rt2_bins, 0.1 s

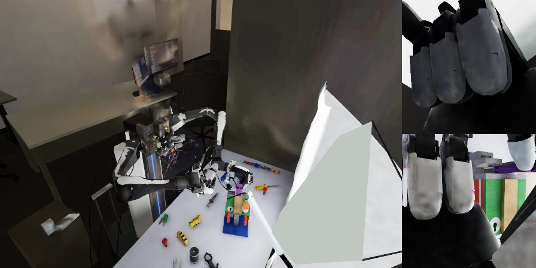R 341 36 264, 30 95 11, 14 -16 98, 95, tips 28 134 76, 31 13 84, 22 77 10, 38 76 -3, 52 74 -17. L 479 62 208, 31 -88 37, 94 35 4, 27, tips 33 -94 74, 33 -41 76, 21 -71 12, 36 -70 -1, 51 -70 -13. Camera 782 -809 1092, -45 72 -53, 85 53 0

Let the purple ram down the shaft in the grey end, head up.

0 128 128 128 128 128 128 0 128 128 128 128 128 128 128 128 128 128 128 128 128 128 128 128 128 127 128 128 128 255 128 128 128 128 128 128 128 128 128 128 128 128 128 128 128
